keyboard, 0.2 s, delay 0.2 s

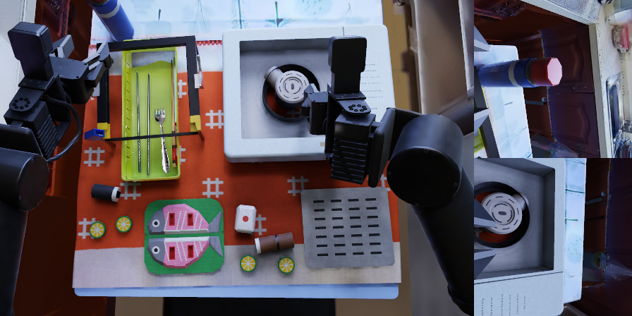R 136 684 247, -2 78 62, 100 0 4, 25. L -286 673 334, 13 50 86, 99 3 -17, 60. Camera 843, -2 98 19, 100 2 0

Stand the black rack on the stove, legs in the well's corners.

R> a26 r2 w6 i1 L> a2 f5 s29 k1 e2 x1
